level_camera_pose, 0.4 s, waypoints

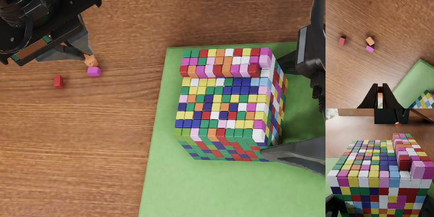R -151 670 336, -98 14 17, 17 0 99, 81. L -327 621 413, 0 100 5, 92 -2 38, 6. Camera 698, -33 83 44, 93 37 0
R462668334402514517517500599081 L418655353500600505592498538006

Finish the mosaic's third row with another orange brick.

R462668334402514517517500599078 L429647346491587549598500519003
